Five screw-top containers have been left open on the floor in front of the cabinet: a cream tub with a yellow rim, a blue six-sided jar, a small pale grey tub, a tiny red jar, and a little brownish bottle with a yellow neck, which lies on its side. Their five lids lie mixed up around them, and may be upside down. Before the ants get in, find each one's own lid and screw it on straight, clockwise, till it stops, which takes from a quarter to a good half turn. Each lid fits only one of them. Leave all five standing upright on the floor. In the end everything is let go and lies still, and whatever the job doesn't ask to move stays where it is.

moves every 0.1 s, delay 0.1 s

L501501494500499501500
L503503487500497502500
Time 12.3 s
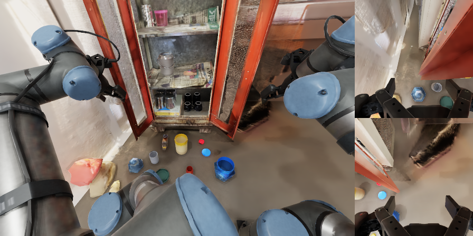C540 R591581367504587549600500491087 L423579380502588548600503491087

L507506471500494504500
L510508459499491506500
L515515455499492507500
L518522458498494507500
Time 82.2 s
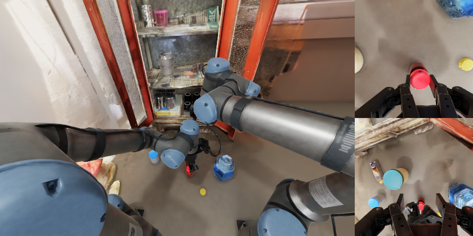C540 R520618377488599511592515464059 L505671346500600500541500409036

L499503499
L500500500
L500500500
L500499500
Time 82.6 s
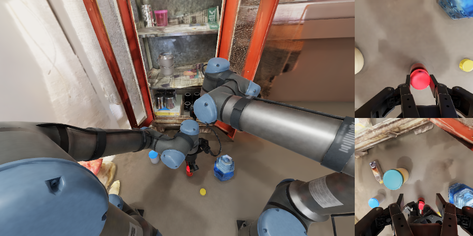C540 R520618377488599511592515464059 L505671346500600500541500409036

hold
hold
L500500500501516500490
L500500500501533500490
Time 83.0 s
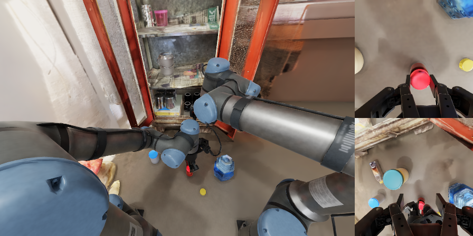C540 R520618377488599511592515464059 L505671346500600500539500408036

L500500499501546500490
L500500499500546500490
L499500498500529500490
L499500498499513500490
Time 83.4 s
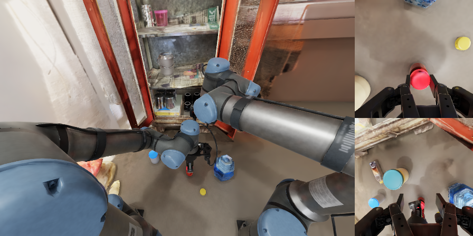C540 R520618377488599511592515464059 L505671346500600501485501401036

L498501497
L499501498
L500501500
L500502500
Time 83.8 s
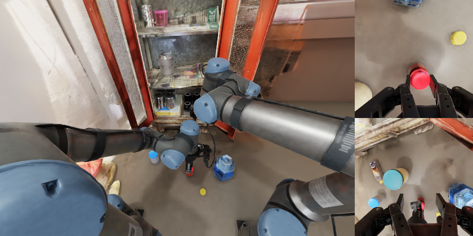C540 R520618377488599511592515464059 L505671346500600500485500401036

L500502500
L499502500
L499502499
L499503499
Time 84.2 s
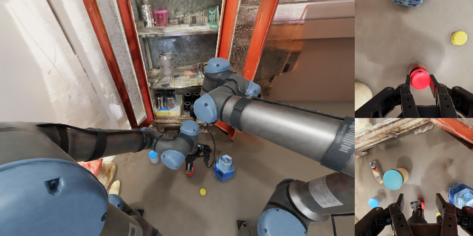C540 R520618377488599511592515464059 L505671346500600500485500401036

L500503499
L500502499
L500502499
L500500500
